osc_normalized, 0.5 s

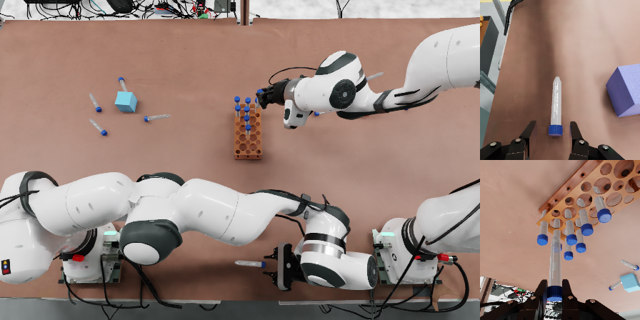R 453 -48 215, 47 48 -74, -71 71 1, 20. L -88 -63 59, 5 62 -79, 100 -8 0, 42. Camera -91 18 1045, 35 1 -94, 0 -100 -1

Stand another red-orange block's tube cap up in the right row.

[0.009, 0.003, -0.219, -0.006, -0.001, -0.002, 1.00, 0.009, 0.051, -0.138, -0.001, -0.006, 0.011, 0.06]
